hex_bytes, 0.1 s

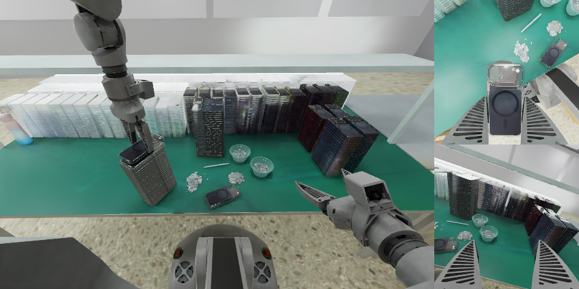R 298 396 331, 3 40 92, 95 -30 10, 119. L -265 384 477, 0 100 0, 86 0 -50, 72. Base. Camera 688, 0 63 78, 100 0 0

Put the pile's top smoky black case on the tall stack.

80080080080080080001F8077E880F80080080070C800800800
